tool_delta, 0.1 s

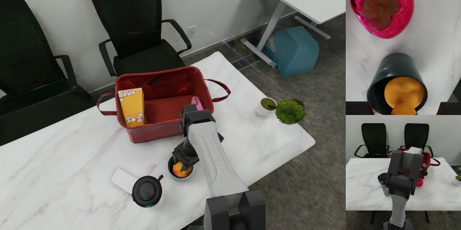R 23 666 178, -6 99 -12, 63 -5 -78, 25. Camera 775, 0 86 51, 100 0 0

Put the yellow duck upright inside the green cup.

R508489519505503499495
